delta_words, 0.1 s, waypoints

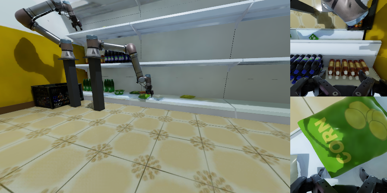R 69 356 1503, 11 99 9, -60 0 80, 87. L -937 -572 1696, 15 88 44, -94 -1 35, 88. Camera -608, 0 23 97, 100 0 0

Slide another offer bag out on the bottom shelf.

R left 12 near 11 tipaway 0 open 1 L open 1
